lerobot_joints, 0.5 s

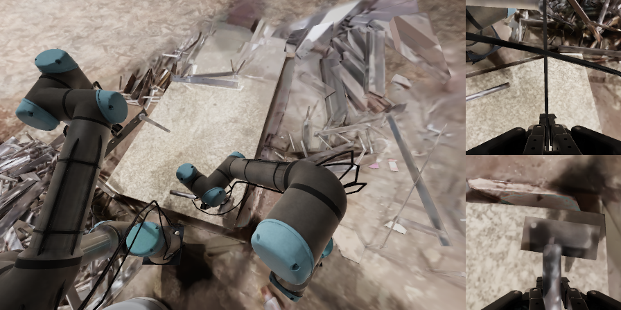R joints 140 -75 120 -124 -96 -27, 197 94 100, -5 -21 -98, -98 21 0, 27. L joints 86 -111 99 -79 -89 27, 342 422 457, 1 2 -100, 51 86 2, 6. Camera -98 -27 1077, 49 2 -87, 1 -100 -2
{"right_j1.pos": 140.1, "right_j2.pos": -75.3, "right_j3.pos": 120.2, "right_j4.pos": -123.7, "right_j5.pos": -95.9, "right_j6.pos": -27.4, "right_grip.pos": 30, "left_j1.pos": 86.3, "left_j2.pos": -111.0, "left_j3.pos": 99.2, "left_j4.pos": -78.7, "left_j5.pos": -88.8, "left_j6.pos": 26.9, "left_grip.pos": 7}

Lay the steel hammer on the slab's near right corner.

{"right_j1.pos": 140.0, "right_j2.pos": -74.4, "right_j3.pos": 120.8, "right_j4.pos": -125.5, "right_j5.pos": -95.6, "right_j6.pos": -27.5, "right_grip.pos": 66, "left_j1.pos": 84.2, "left_j2.pos": -110.9, "left_j3.pos": 98.4, "left_j4.pos": -78.1, "left_j5.pos": -88.8, "left_j6.pos": 25.1, "left_grip.pos": 0}
